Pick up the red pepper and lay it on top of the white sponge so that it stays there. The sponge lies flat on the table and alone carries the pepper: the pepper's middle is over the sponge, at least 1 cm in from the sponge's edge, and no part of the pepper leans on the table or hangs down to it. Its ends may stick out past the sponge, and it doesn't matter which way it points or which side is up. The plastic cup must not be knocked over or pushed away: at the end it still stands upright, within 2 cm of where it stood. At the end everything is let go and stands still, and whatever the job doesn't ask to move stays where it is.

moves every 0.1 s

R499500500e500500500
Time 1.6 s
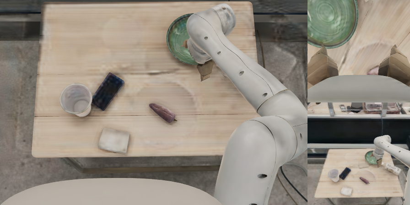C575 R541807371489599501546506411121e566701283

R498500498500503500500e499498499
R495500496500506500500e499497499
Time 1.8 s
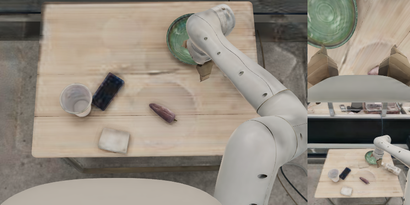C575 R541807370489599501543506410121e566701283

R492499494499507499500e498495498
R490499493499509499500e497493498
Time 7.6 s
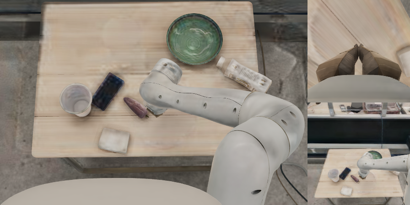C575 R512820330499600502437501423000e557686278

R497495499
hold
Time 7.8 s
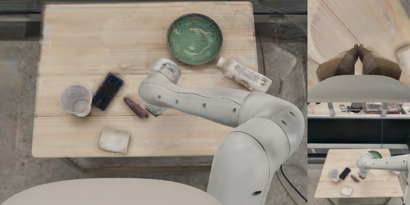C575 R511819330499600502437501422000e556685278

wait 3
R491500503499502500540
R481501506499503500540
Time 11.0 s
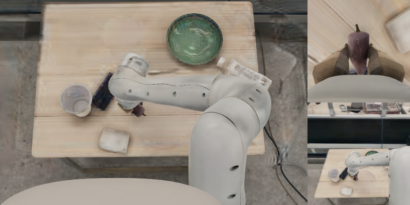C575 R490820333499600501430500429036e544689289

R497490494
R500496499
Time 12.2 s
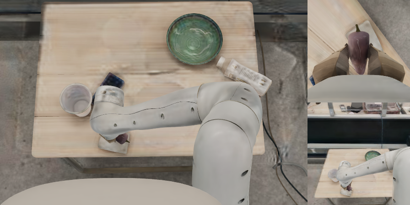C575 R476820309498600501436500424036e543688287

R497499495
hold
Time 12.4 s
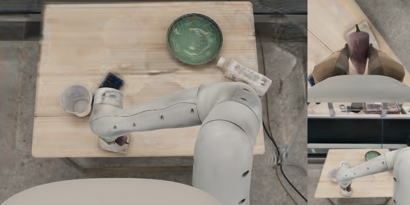C575 R476820309498600501436500423036e543688287

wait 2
R497508496
R494516491
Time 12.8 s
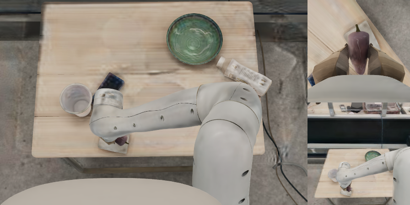C575 R475821308498600502436500424036e543689288

R494522490
R495523493
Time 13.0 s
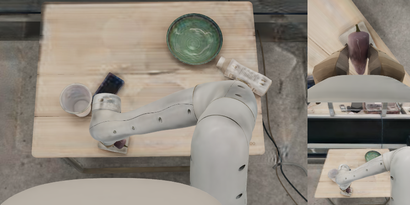C575 R474825307498600502436500423036e541691290

R498520496
R500516497
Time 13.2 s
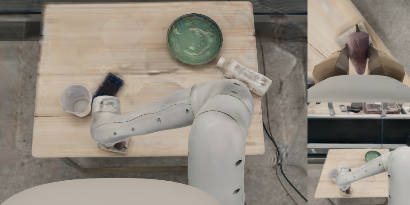C575 R474829306498600502436500423036e540693292

R500510498500500499540
R500507498500500499540
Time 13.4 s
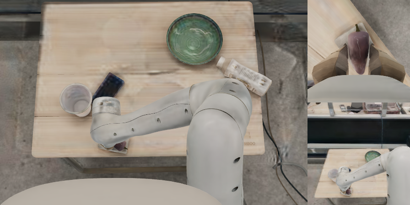C575 R474830306498600502436500423051e540694293

R500504499499500500538
R501503499499500500518
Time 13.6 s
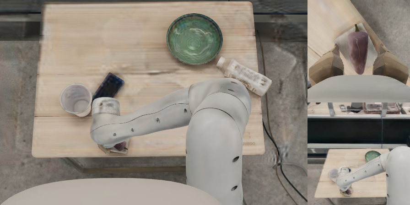C575 R474830306498600502436500423076e540694293

R501502500
hold
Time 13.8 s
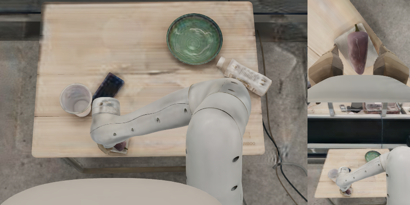C575 R474831306498600502436500423079e540694294

R500497500
R500492500
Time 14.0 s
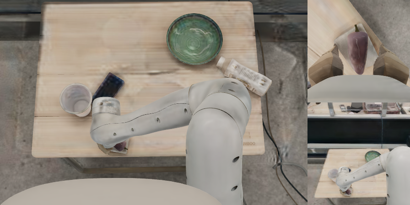C575 R474830306498600501436500423079e540694293

R500482500
R500475501
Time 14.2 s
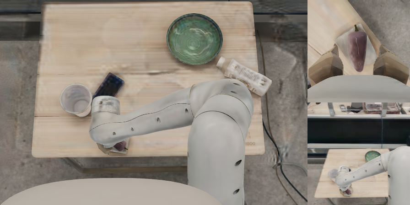C575 R474826305498600501436500423079e541691291

R500469502
R500467502
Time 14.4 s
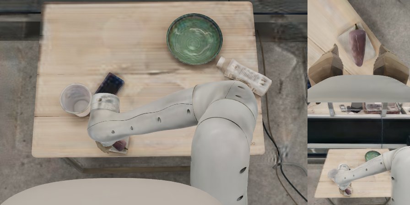C575 R474820305499600501436500423079e542688288

R500470502
R500475502
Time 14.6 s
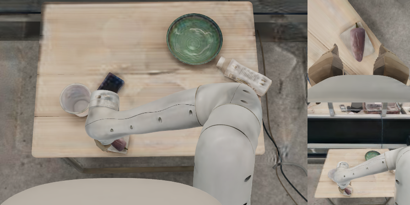C575 R474815305498600501436500423079e543685285

R500486502
R500495502
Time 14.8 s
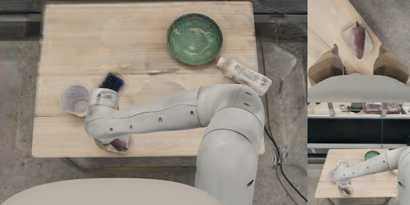C575 R474812306498600501436500423079e543683283

hold
hold
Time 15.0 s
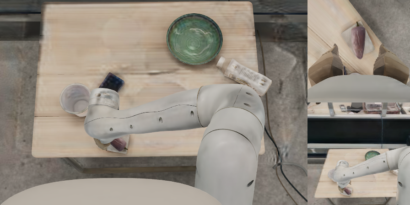C575 R474812306498600502436500423079e543683283

hold
hold
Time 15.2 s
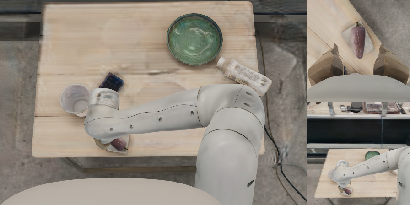C575 R474812306498600501436500423079e543683283

hold
hold
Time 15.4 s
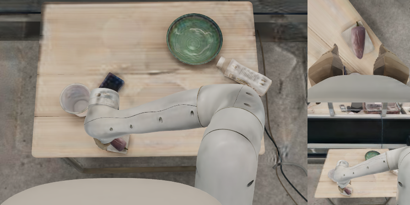C575 R474812306498600501436500423079e543683283

hold
hold
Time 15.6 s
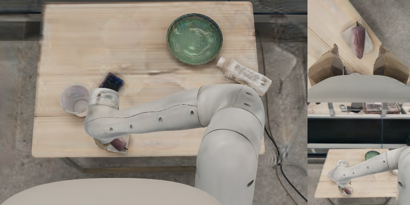C575 R474812306498600501436500423079e543683283

hold
hold
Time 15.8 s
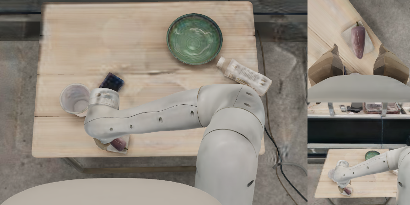C575 R474812306498600501436500423079e543683283

hold
hold
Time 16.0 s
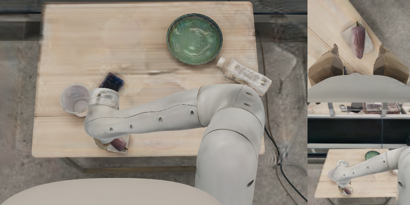C575 R474812306498600501436500423079e543683283

done
